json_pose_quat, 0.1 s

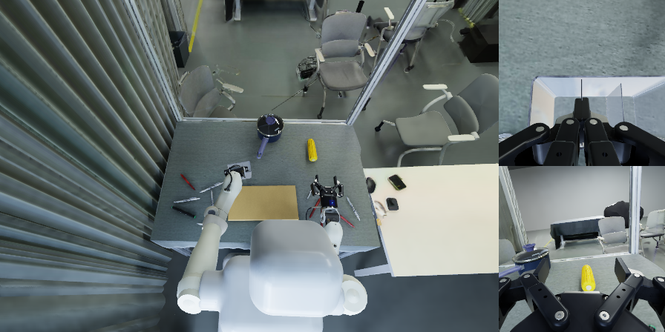R 509 -296 215, 100 -1 5, 0 -99 -12, 88. L 600 158 93, 56 11 -82, 20 -98 1, 3. Camera 2 47 1259, 47 3 -88, 3 -100 -2
{"right": {"position": [0.509, -0.296, 0.215], "rotation": [0.040, -0.688, 0.045, -0.723], "gripper": 0.088}, "left": {"position": [0.600, 0.158, 0.093], "rotation": [0.027, -0.950, -0.095, -0.297], "gripper": 0.003}}

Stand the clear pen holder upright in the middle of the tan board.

{"left": {"position": [0.599, 0.158, 0.101], "rotation": [0.029, -0.949, -0.094, -0.299], "gripper": 0.000}}
